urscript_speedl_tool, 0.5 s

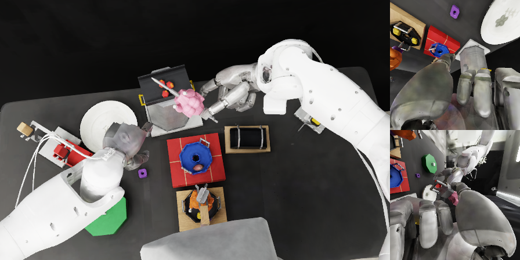R 20 774 306, -66 37 -65, 21 -74 -63, 30, tips -42 -76 198, -40 -115 198, -19 -77 100, 0 -79 94, 19 -84 81. L -132 915 271, 11 98 18, 3 -19 98, 35, tips -45 77 197, -43 120 198, -17 76 101, 2 78 95, 21 81 85. Camera 1073, 0 95 32, 100 0 0

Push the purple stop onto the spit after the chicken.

speedl(in_tool([0.000, 0.000, 0.000, 0.00, 0.00, 0.00]), a=5) # right
rq_move(214) # right
set_thumb([0.000, 0.000, 0.000]) # right
set_index([0.000, 0.000, 0.000]) # right
set_middle([0.000, 0.000, 0.000]) # right
set_ring([0.000, 0.000, 0.000]) # right
set_little([0.000, 0.000, 0.000]) # right
speedl(in_tool([0.067, -0.110, 0.161, 0.24, -0.04, -0.49]), a=5) # left
rq_move(157) # left
set_thumb([0.000, 0.000, 0.000]) # left
set_index([0.000, 0.000, 0.000]) # left
set_middle([0.000, 0.000, 0.000]) # left
set_ring([0.000, 0.000, 0.000]) # left
set_little([0.000, 0.000, 0.000]) # left
